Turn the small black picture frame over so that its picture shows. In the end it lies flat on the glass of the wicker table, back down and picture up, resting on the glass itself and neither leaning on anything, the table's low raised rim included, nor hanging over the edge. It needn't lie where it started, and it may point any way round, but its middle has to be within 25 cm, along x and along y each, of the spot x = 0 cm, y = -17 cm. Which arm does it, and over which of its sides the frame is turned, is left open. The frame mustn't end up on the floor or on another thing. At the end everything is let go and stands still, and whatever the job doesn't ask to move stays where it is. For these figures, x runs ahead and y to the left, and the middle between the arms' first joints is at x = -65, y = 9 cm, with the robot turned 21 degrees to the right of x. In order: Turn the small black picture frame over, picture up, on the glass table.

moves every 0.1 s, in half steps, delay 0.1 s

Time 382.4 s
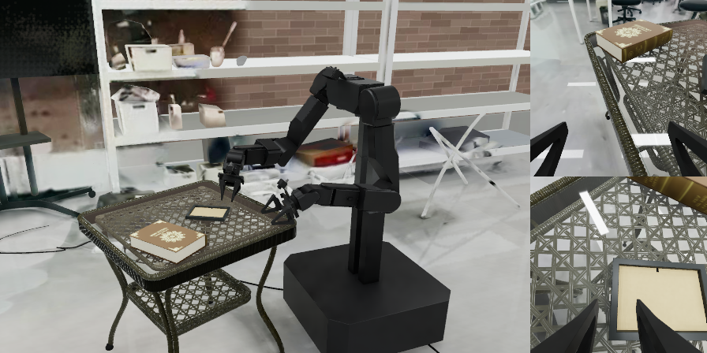C520 R463685691484574435401490512037e513658785 L502680641413538468466500594099e618677673

R500520500498502487500
R502522501497502484500
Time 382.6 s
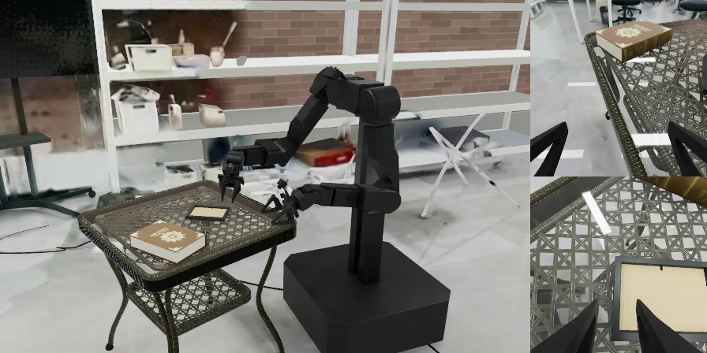C520 R463687691487574434401493512037e513658785 L502680641413538468466500594099e618677673

R499520502499504485500
R496512501501504492500
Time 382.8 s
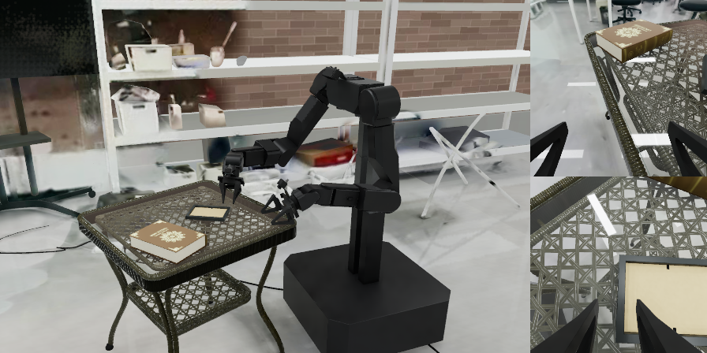C520 R464688691490574433401498512037e514658785 L502680641413538468466500594099e618677673

R495506496
R495504496
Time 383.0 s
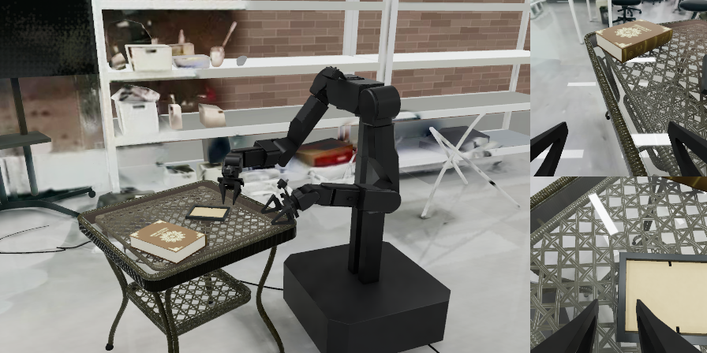C520 R464689691491574434401499512037e514658784 L502680641413538468466500594099e618677673

R494504498
R494504498
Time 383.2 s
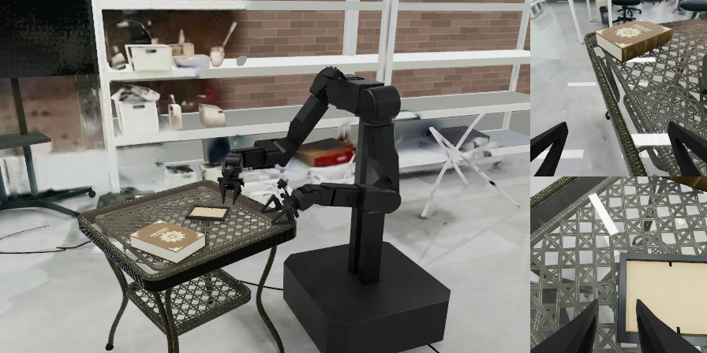C520 R464689691492574434401500512037e514658784 L502680641413538468466500594099e618677673

R496502499
R496500501
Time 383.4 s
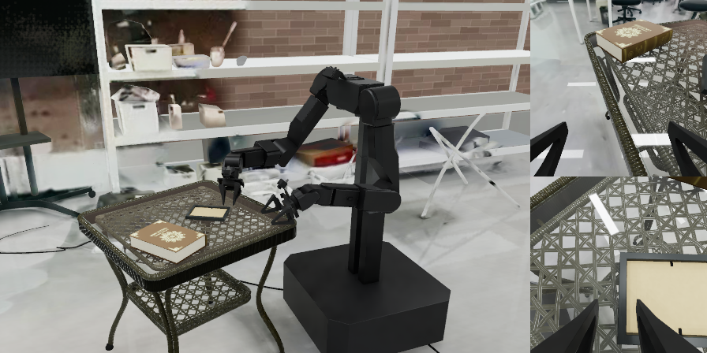C520 R464689691492574434401501513037e514658784 L502680641413538468466500594099e618677673

hold
hold
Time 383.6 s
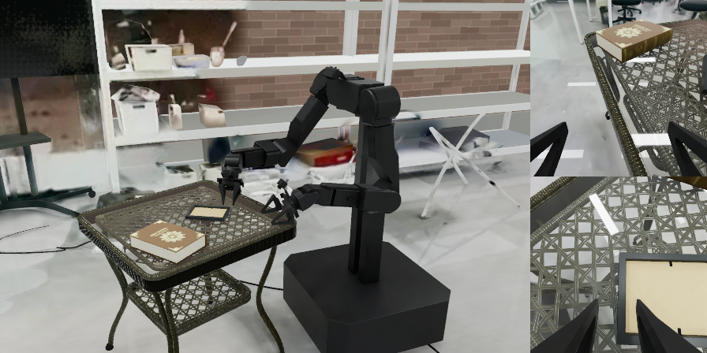C520 R464689691492574434401501513037e514658784 L502680641413538468466500594099e618677673

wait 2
R500510487
R500516477
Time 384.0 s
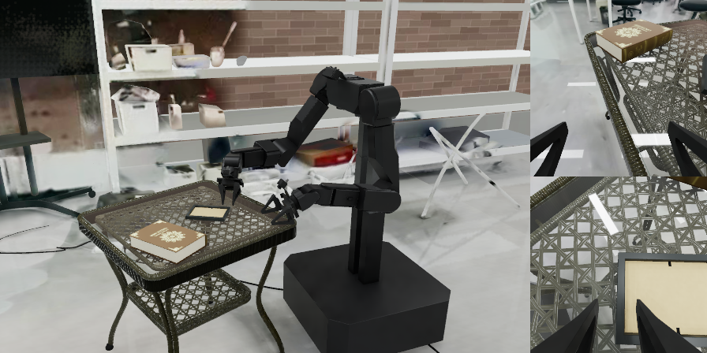C520 R463689691491574434401500513037e513658783 L502680641413538468466500594099e618677673

R504518470501500498500
R505514480
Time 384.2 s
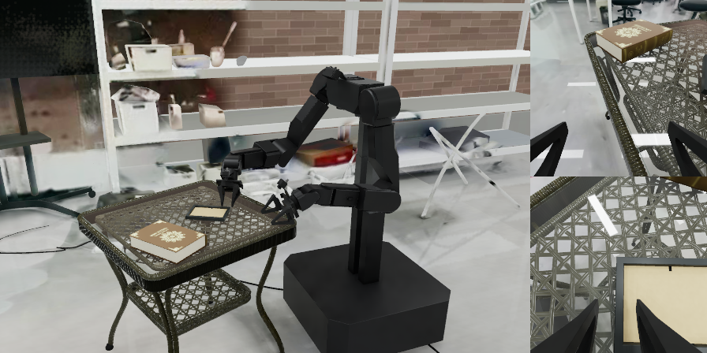C520 R462690688491574433401500514037e513658782 L502680641413538468466500594099e618677673

R508518490
R506522496
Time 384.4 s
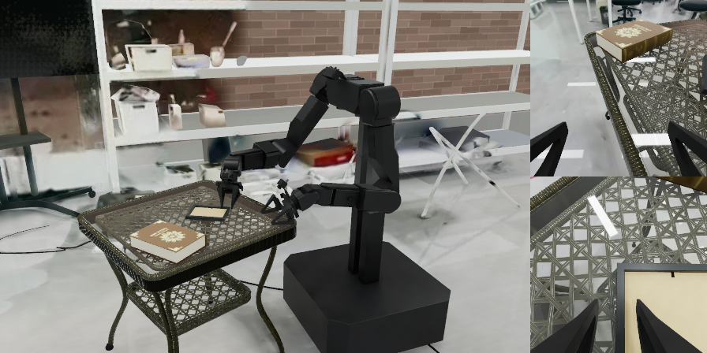C520 R463691686491574433401501514037e513658780 L502680641413538468466500594099e618677673

R506522496
R506518494
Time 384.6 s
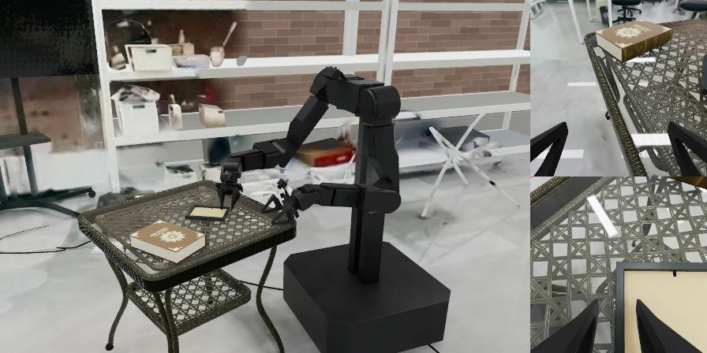C520 R462693686491574433401501515037e513658780 L502680641413538468466500594099e618677673

R506516494
R506518496
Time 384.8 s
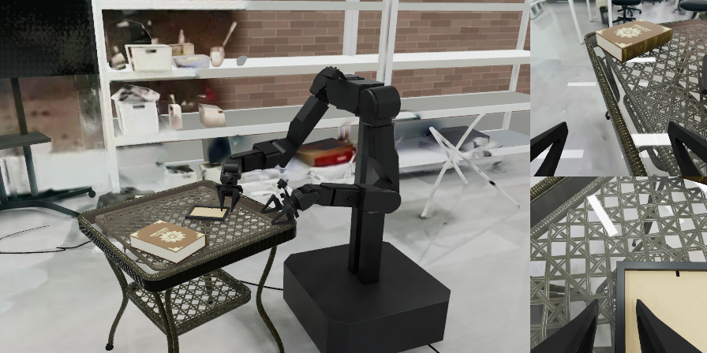C520 R462694686491574433401501515037e513658779 L502680641413538468466500594099e618677673

R507518498
R507512498503500499463
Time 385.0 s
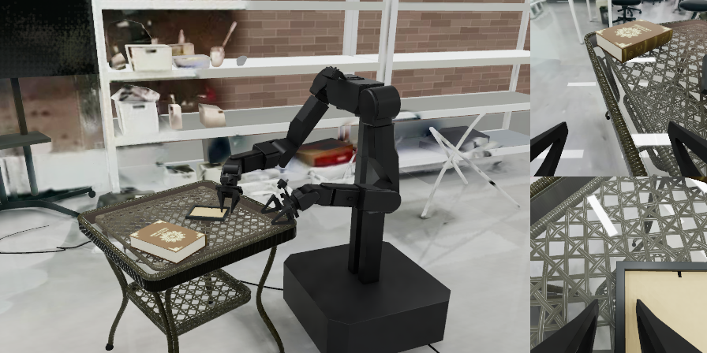C520 R462696686491574433401501515037e513658779 L502680641413538468466500594099e618677673

R507506498503498499463
R510504497500498500478
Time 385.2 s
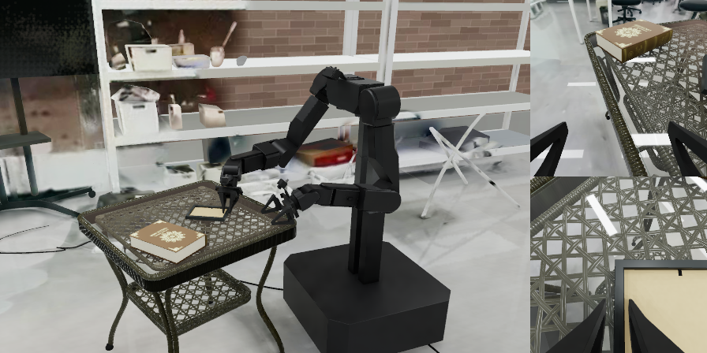C520 R462696686490574433401501515016e513658779 L502680641413538468466500594099e618677673

R507504498500498500491
R507504498502498501491
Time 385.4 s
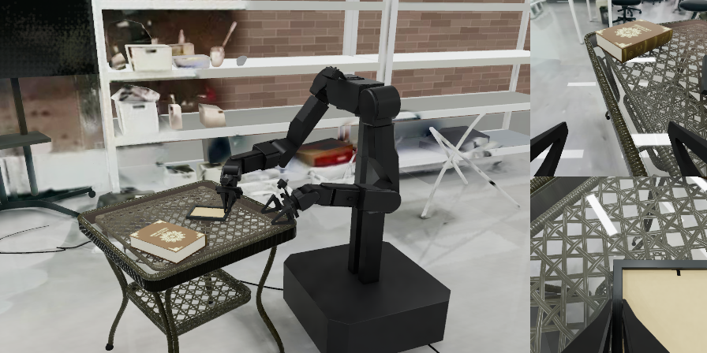C520 R462696686490574433401501515009e513658779 L502680641413538468466500594099e618677673

R506504500502498501491
R507504498
R504504499
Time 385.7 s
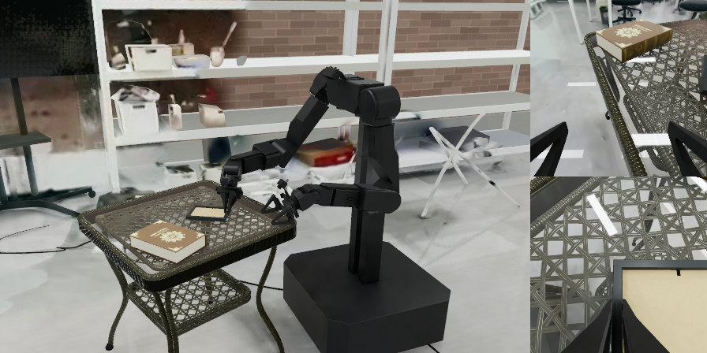C520 R462696685491574433401501515009e513658779 L502680641413538468466500594099e618677673

R504504501
hold
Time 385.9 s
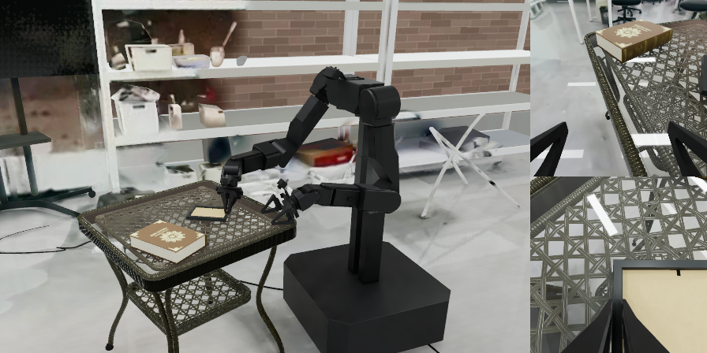C520 R463696685491574433401500514009e513658779 L502680641413538468466500594099e618677673

hold
R499502502503502499514
R499504502504504499509
R502508501502502501507
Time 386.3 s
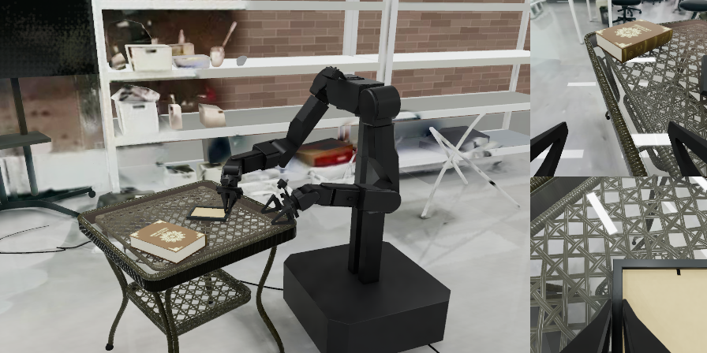C520 R463696686490575435401500515014e513658779 L502680641413538468466500594099e618677673

R503512499
R504512501501502498481
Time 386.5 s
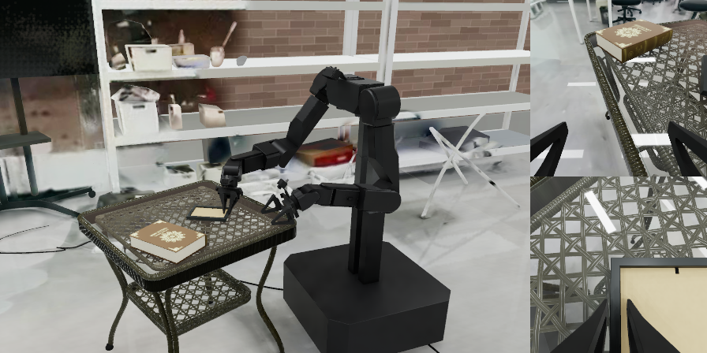C520 R462697686489575435401499515018e513658779 L502680641413538468466500594099e618677673

R503510503501502496481
R503510503501502496491
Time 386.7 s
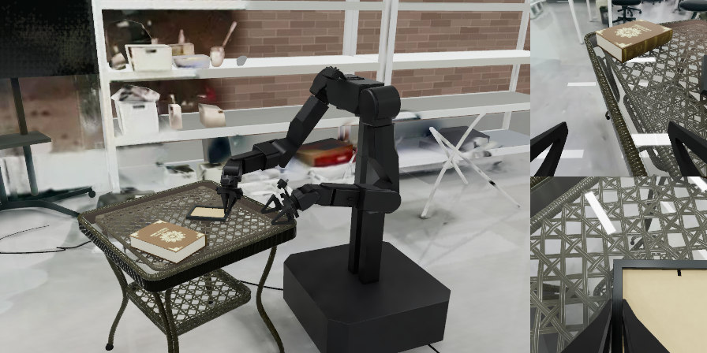C520 R462697685489575435401499515009e513658779 L502680641413538468466500594099e618677673

R503510503501504498491
R503510503501502496491
R505510504
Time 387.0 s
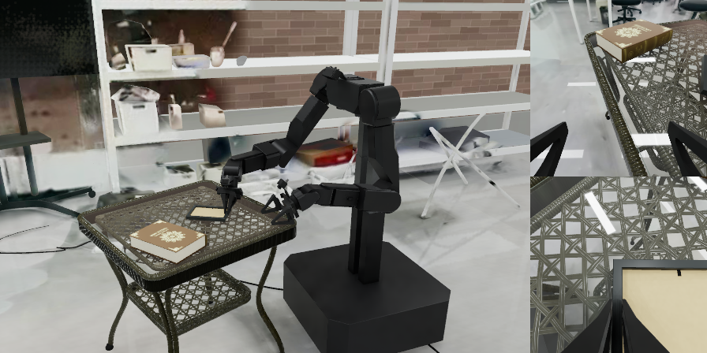C520 R462697685489575435401499515009e513658779 L502680641413538468466500594099e618677673

R503510503
R503510503
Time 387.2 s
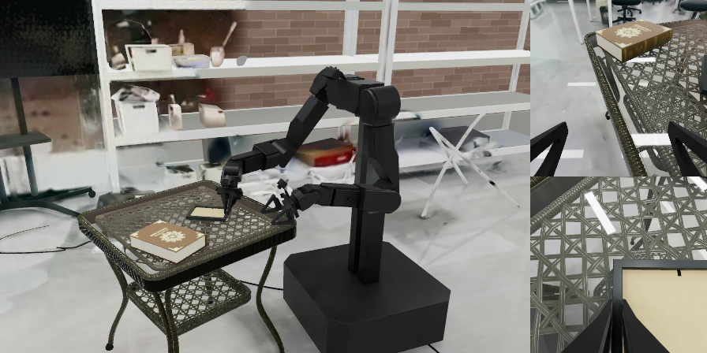C520 R462697685489575435401499515009e513658779 L502680641413538468466500594099e618677673

R503510503
R503510503
R502510505
R502510505
R502510505
R502510505
R502510505
R502510505
R502510505
R502510505
R502494505
R502480505
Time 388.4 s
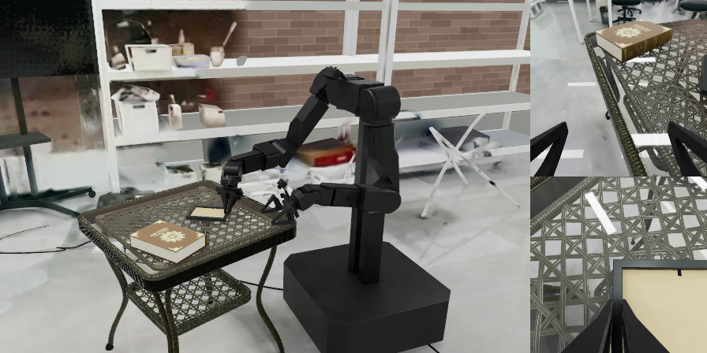C520 R463697685490575435401500515009e513658778 L502680641413538468466500594099e618677673

R499462497498506493491
R495448485493512485491
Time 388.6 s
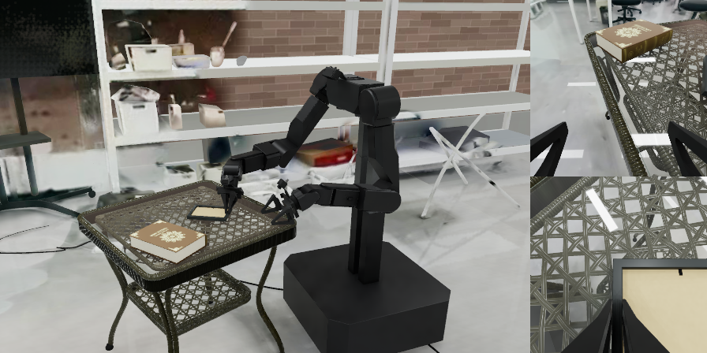C520 R463696686492577437401503516009e513658778 L502680641413538468466500594099e618677673

R486432474488518481491
R481422470487520478491
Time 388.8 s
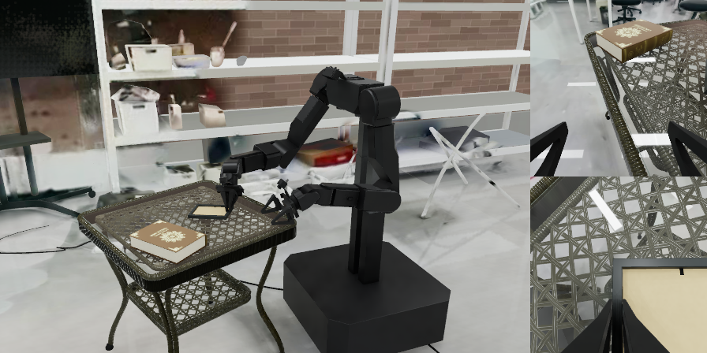C520 R464694685495577437403512522009e514659776 L502680641413538468466500594099e618677673

R474418472485520478491
R465414473482520479491
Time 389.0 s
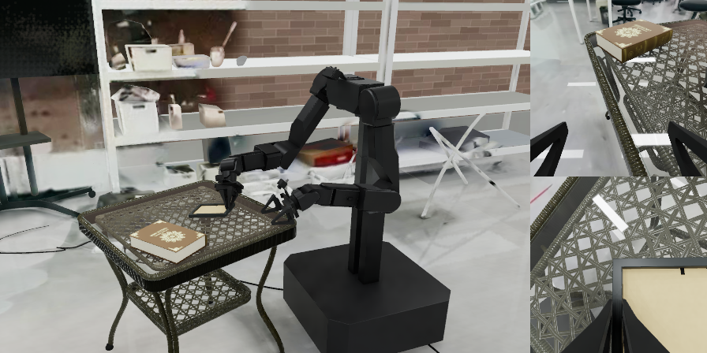C520 R464690684500576435407524528009e515659773 L502680641413538468466500594099e618677673

R459416477482520479491
R455414477482522479491
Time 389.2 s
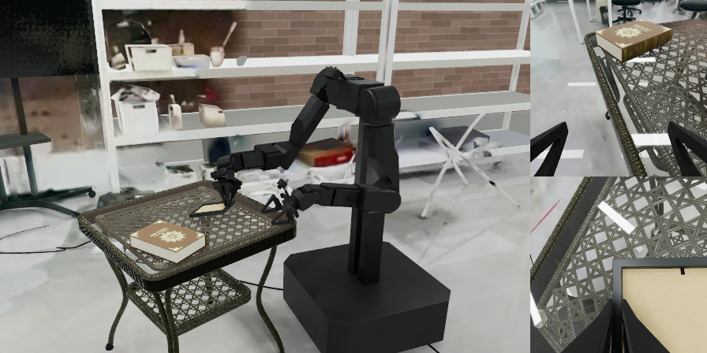C520 R463686682503573432413535534009e516659771 L502680641413538468466500594099e618677673

R451416482481522481491
R450416484479522482491e469472493
